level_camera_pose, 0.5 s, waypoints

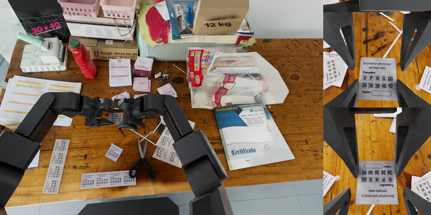R -101 749 318, -71 70 -3, -4 0 100, 68. L -138 742 316, 70 71 4, 5 0 -100, 49. Camera 821, 8 89 44, 100 -8 0
R475687330429570497496500600068 L466685329570571504505500400049

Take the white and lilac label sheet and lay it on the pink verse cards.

R474687329429570497496500600041 L466685329570571504505500400041
